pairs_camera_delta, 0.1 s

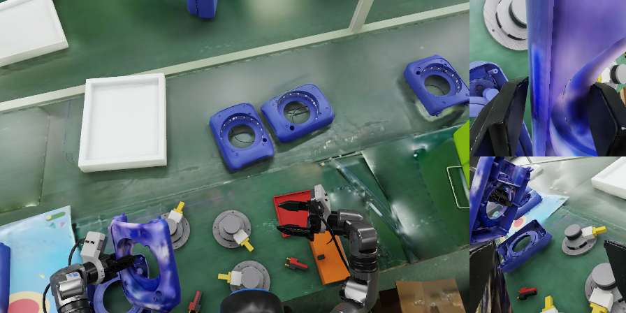R 116 147 915, -99 -7 13, 15 -55 82, 74. L -271 254 942, 56 -10 82, 82 -4 -57, 39. Camera 1167, 0 -42 -91

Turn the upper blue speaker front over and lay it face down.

R: position x=-24 y=+0 z=-11 rotation rx=-0.5 ry=-7.9 rz=-3.0 grip=-1 | L: position x=+32 y=-27 z=-1 rotation rx=+6.6 ry=+5.8 rz=-0.5 grip=-39
